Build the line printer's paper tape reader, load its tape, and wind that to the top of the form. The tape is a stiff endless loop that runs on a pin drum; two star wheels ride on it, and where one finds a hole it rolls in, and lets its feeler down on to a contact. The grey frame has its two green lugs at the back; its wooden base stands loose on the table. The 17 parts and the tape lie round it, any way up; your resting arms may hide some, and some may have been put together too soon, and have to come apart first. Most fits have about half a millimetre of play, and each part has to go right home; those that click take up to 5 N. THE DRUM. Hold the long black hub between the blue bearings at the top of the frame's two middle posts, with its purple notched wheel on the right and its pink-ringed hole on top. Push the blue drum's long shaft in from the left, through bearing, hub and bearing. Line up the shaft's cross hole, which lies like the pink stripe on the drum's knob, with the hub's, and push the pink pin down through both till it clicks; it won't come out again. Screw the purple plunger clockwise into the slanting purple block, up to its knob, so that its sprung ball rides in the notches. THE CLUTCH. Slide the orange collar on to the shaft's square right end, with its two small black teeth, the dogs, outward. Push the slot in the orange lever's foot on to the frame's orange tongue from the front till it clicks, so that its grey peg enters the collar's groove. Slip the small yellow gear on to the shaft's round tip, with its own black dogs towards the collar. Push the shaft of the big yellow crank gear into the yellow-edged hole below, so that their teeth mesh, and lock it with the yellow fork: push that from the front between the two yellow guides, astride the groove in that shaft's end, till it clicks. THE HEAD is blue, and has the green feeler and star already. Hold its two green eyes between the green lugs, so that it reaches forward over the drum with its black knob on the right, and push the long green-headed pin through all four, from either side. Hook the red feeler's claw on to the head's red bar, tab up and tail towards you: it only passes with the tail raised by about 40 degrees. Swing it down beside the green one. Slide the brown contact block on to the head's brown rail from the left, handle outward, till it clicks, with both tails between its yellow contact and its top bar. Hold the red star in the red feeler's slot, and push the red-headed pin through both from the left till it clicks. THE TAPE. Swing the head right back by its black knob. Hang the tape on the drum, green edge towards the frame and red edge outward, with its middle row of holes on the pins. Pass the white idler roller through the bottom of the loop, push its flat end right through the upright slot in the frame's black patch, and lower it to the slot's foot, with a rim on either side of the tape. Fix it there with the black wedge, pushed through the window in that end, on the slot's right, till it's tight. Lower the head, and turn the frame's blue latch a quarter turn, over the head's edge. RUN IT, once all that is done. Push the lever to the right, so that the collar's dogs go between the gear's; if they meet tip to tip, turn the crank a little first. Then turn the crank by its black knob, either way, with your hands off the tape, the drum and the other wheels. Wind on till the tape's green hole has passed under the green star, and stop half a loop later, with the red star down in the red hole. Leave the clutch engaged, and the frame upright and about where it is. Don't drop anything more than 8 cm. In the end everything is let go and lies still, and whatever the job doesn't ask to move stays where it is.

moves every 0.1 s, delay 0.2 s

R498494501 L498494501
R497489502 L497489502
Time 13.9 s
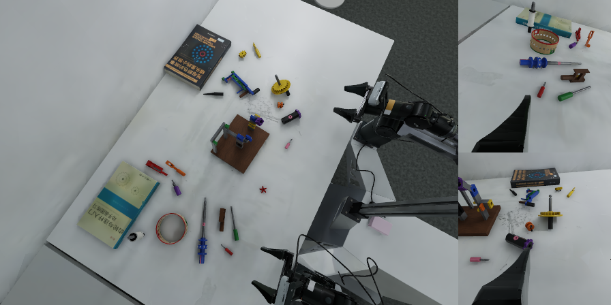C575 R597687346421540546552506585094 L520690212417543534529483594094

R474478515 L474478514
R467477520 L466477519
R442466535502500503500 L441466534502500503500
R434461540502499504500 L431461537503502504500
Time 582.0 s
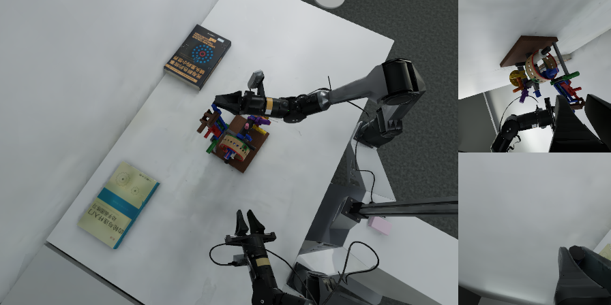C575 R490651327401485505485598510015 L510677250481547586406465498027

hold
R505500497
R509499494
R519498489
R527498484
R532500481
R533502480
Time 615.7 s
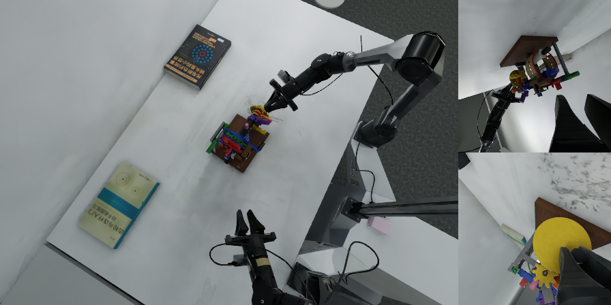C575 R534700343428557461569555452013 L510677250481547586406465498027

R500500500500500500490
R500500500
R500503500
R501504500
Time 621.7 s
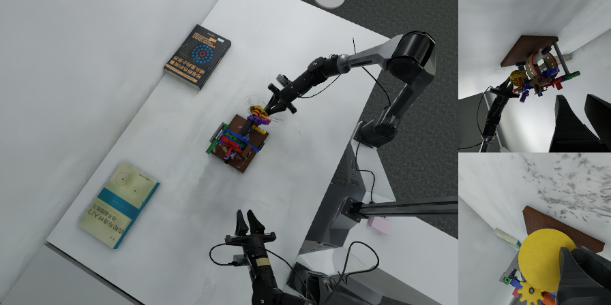C575 R534707342431560459572550452014 L510677250481547586406465498027

R498518512502504496490
R497515512501504497490
R495512513501504497490
R493510514501504497490
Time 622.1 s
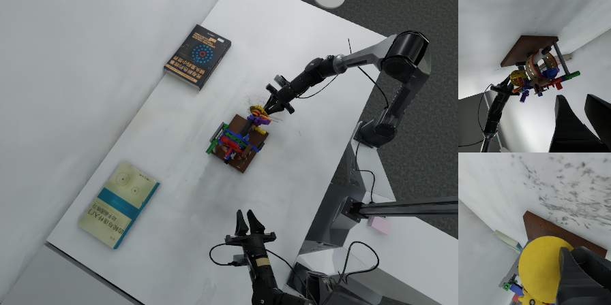C575 R533709343431560459572550452014 L510677250481547586406465498027

R492507514501505498490
R493505514500505498490
R495504513500505498490
R494502512500505498490
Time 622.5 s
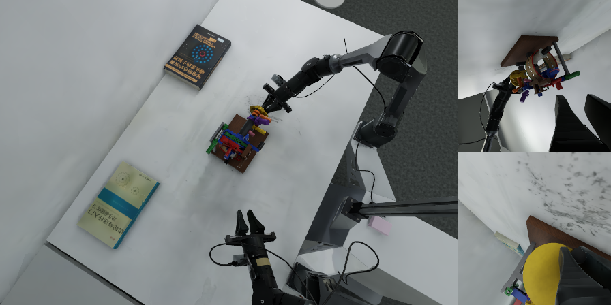C575 R530710345431560460572551453014 L510677250481547586406465498027

R493500512500505499490
R494500512500505499490
R492498512500504500490
R491495512499504500490
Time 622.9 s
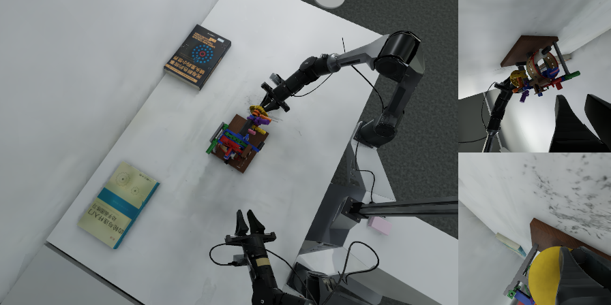C575 R529710346431560460572551453014 L510677250481547586406465498027

R494497509499504499490
R497499508499504499490
R497499508499504499490
R497499508499504500490
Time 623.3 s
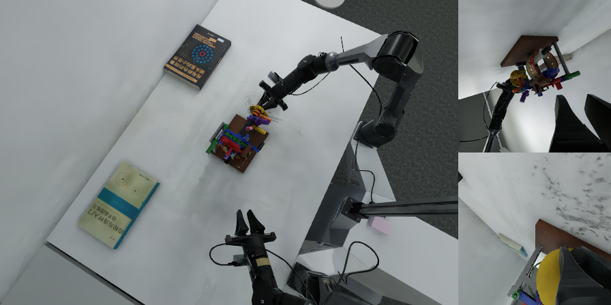C575 R527709347431561460572551453014 L510677250481547586406465498027

R497499507499504500490
R498499507499504500490
R498499507499504500490
R498499507499504500490
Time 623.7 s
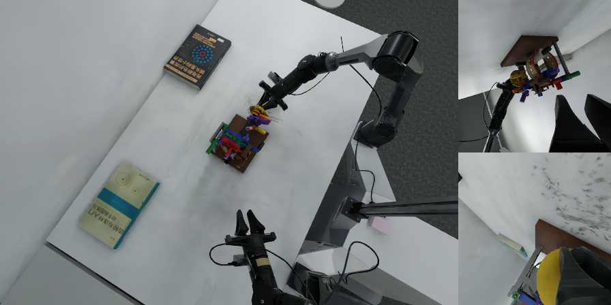C575 R527709347431561460572551453014 L510677250481547586406465498027

R498499507499504500490
R499500506500503500490
R502503503
R502502503
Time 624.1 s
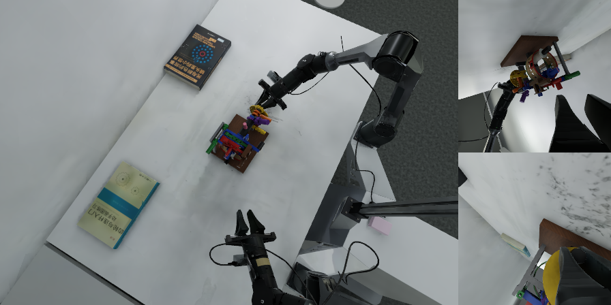C575 R526708348430560461571551451013 L510677250481547586406465498027

R502502502
R502502502
R502502502
R502502502
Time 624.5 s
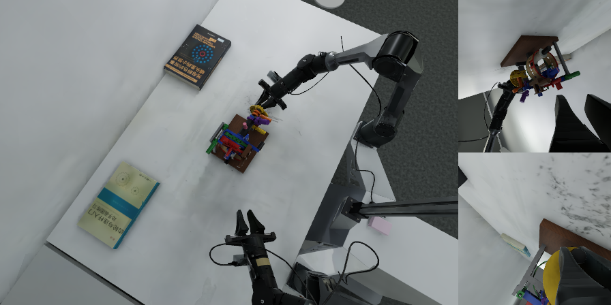C575 R526708348430559461570551451013 L510677250481547586406465498027

R502502502
R501501502
R501502502
R501501502
R501501502
R501501501
R501501501
R501501501
R501501501
R499498502
R496495502499500500490
R495492502
R493489502
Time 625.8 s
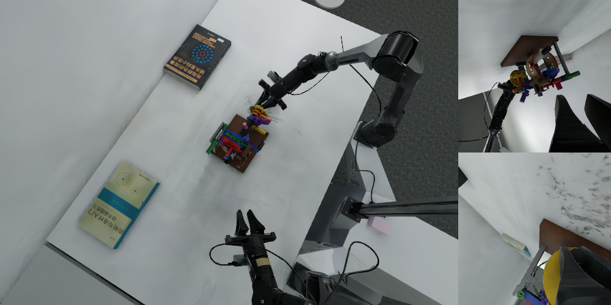C575 R526708348430560461571550450013 L510677250481547586406465498027

R493486501499499501490
R492483500
R493481499500498503490
R493478497500497504490
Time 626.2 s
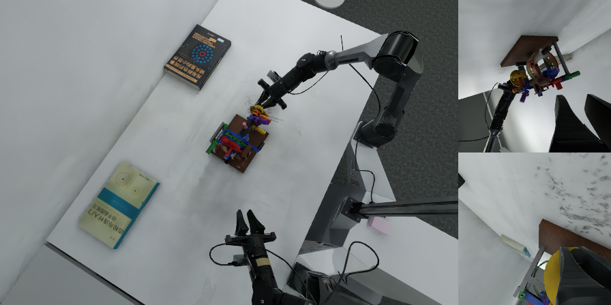C575 R526708348432561460572547449013 L510677250481547586406465498027

R494476496500497504490
R495474494500496505490
R497474492499496504490
R500477489499495504490
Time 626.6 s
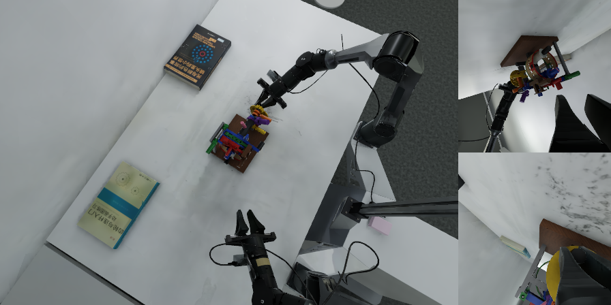C575 R526706348432562461572547449013 L510677250481547586406465498027

R502478487499495503490
R503477485500493504490
R506480483499493503490
R509485481499492502490
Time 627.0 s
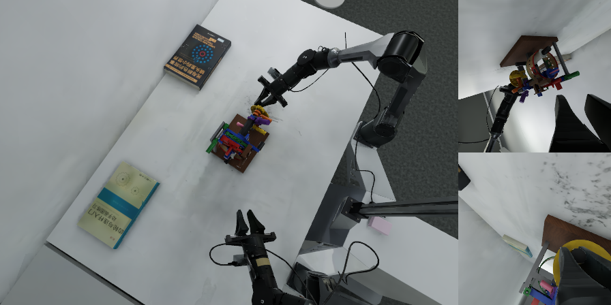C575 R526703348431561461571547448013 L510677250481547586406465498027

R511489479499492501490
R513492478499491501490
R511493479499491501490
R511496479500491500490
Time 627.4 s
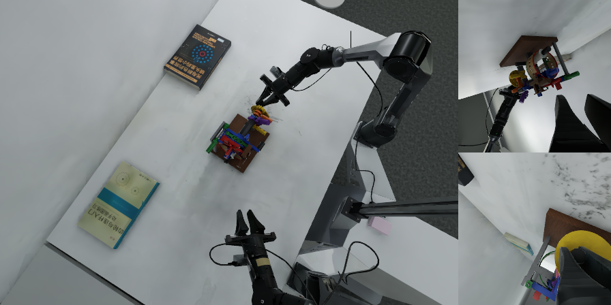C575 R528700347431561462571547448013 L510677250481547586406465498027

R512499478500490500490
R513500478500490500490
R514501478500490500490
R515503478500490499490
